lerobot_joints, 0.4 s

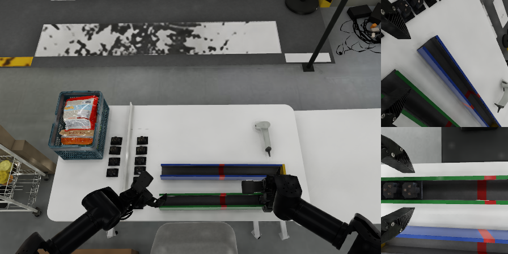R joints -29 -57 61 -109 21 49 65, 351 -303 73, 0 0 -100, 100 -3 0, 72. L joints -24 56 -56 -107 48 36 2, 418 149 82, 43 -43 -79, -71 -71 0, 94. Camera 70 6 1362, 45 0 -90, -4 -100 -1
{"right_j1.pos": -29.4, "right_j2.pos": -57.3, "right_j3.pos": 61.4, "right_j4.pos": -109.4, "right_j5.pos": 21.1, "right_j6.pos": 48.5, "right_j7.pos": 64.5, "right_grip.pos": 77, "left_j1.pos": -24.2, "left_j2.pos": 55.6, "left_j3.pos": -55.6, "left_j4.pos": -107.4, "left_j5.pos": 47.9, "left_j6.pos": 36.0, "left_j7.pos": 1.9, "left_grip.pos": 100}

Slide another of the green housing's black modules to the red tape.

{"right_j1.pos": -29.4, "right_j2.pos": -57.3, "right_j3.pos": 61.4, "right_j4.pos": -109.4, "right_j5.pos": 21.1, "right_j6.pos": 48.5, "right_j7.pos": 64.5, "right_grip.pos": 77, "left_j1.pos": -27.7, "left_j2.pos": 52.8, "left_j3.pos": -60.5, "left_j4.pos": -108.6, "left_j5.pos": 41.4, "left_j6.pos": 37.5, "left_j7.pos": -4.2, "left_grip.pos": 100}
